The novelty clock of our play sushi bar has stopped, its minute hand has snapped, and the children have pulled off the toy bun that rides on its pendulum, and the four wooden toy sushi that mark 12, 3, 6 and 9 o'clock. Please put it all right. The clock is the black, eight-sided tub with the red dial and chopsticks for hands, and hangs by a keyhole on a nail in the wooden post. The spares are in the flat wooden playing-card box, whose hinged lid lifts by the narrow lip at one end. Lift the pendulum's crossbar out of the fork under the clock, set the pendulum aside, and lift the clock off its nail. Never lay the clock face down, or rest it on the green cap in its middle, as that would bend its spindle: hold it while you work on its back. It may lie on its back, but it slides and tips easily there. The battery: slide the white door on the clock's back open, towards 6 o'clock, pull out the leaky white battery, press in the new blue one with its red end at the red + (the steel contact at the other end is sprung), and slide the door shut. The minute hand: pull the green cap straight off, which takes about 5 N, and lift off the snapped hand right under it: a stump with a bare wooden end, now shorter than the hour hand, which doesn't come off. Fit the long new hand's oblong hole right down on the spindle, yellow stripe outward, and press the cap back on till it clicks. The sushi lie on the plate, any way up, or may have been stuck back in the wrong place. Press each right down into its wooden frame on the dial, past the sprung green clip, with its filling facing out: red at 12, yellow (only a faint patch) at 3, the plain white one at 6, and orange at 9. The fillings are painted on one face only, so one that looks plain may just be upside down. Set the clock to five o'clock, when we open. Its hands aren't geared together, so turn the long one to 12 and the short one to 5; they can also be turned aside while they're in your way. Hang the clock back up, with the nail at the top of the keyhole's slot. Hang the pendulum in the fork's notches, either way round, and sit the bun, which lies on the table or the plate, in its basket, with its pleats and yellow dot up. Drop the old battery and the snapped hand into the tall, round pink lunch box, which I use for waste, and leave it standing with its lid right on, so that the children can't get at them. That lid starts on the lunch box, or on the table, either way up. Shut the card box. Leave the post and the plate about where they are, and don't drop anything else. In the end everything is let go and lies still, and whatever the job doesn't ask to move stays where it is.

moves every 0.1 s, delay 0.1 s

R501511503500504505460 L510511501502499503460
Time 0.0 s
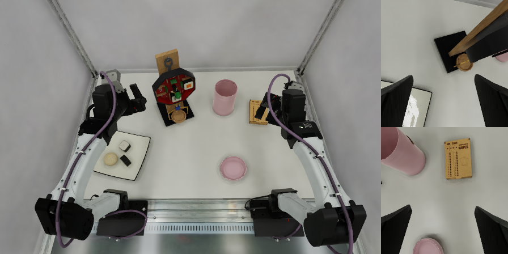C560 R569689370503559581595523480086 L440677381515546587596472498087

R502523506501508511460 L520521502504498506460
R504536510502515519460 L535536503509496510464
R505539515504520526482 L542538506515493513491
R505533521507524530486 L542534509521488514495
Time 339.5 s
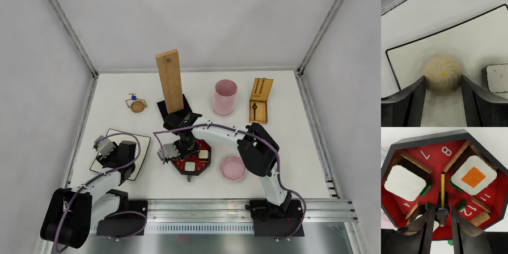C560 R492730345482598489449501586020 L403734345429548552560501580046

L500500499500500501494
L500500499499500501494
L500500499499500500494
L500500500500500500504
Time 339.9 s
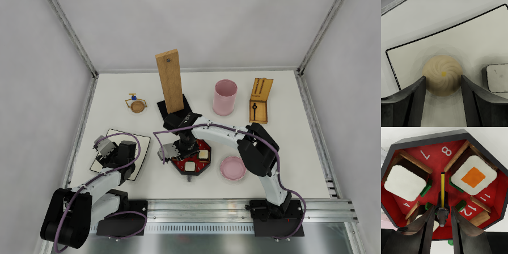C560 R492730345482598489449501586020 L403734345429548552560501580046

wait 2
L501483506504500500500
L502467512508500499500
L502461510505500499500
L501461507501500500500
L509465514496508501500
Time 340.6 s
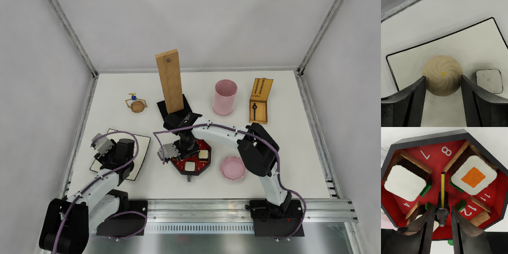C560 R492730345482598489449501586020 L403727348430545556560494580046

L516468522494516503500
L526471542495526503500
L533472559497534502500
L536478573499539502500
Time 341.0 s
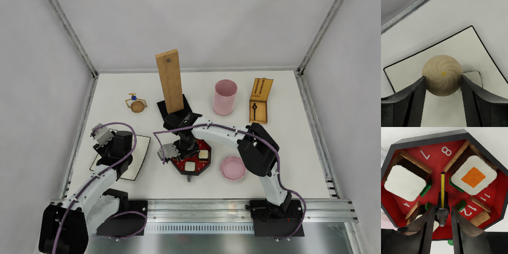C560 R492730345482598489449501586020 L408719356440548564573500569046

L537479582501541501500
L536477589505542500500
L537476593508544499500
L535482593509545498500
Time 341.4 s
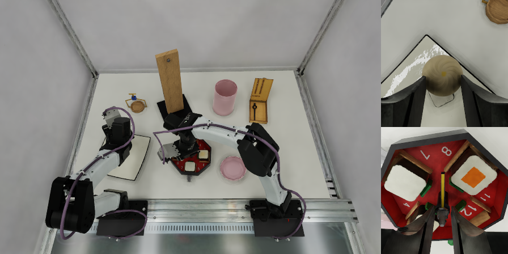C560 R492730345482598489449501586020 L415721373461554575590504544046

L533488590508546498500
L527498573509537498500
L521505556509528498500
L517499535510518498500
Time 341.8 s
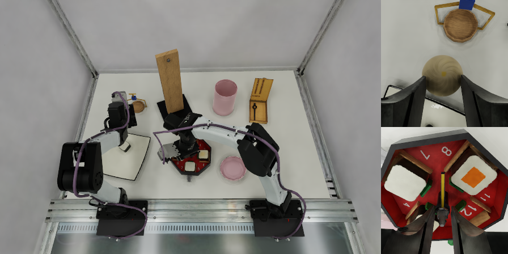C560 R492730345482598489449501586020 L420726393490556582599502511046

L513488526510511499500
L509478522511507499500
L507476520511505499500
L506478518509504499500
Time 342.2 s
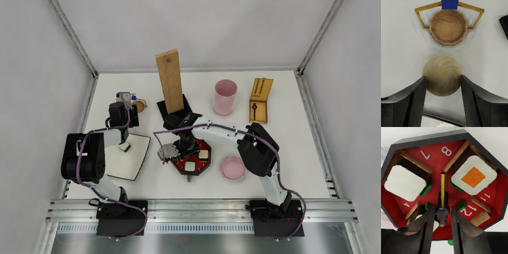C560 R492730345482598489449501586020 L423729397499555583600501501046

L505480517508503499500
L505481516508503499500
L505481516508502498500
L505481516508502498500
